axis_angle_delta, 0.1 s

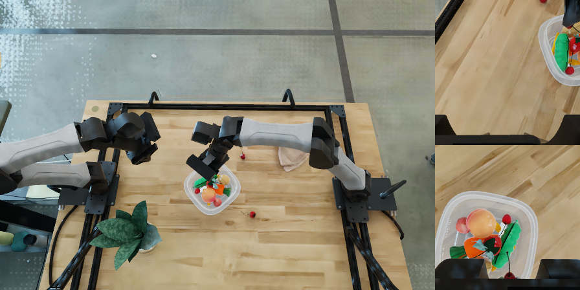R 71 43 101, -29 33 -90, 60 80 9, 15. L 90 280 140, 23 -45 -86, -89 -45 0, 45. Camera -279 6 1035, 42 2 -91, 3 -100 -1

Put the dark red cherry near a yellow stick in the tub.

right position: 0.1 -0.5 -3.9; rotation: -0.60 0.33 0.73 7.7; gripper: 0.0
left position: 0.0 0.0 0.0; gripper: 4.5
